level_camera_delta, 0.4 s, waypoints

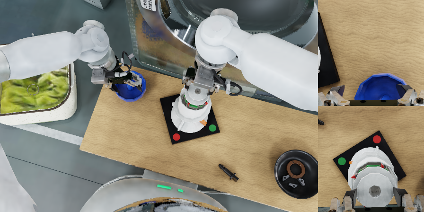R 113 874 342, -3 100 0, -96 -3 27, 56. L -101 1041 408, 28 96 -9, -96 29 6, 82. Camera 1264, 0 95 32, 100 0 0

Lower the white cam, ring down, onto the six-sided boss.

R499501506500500497486 L498508526505497519501
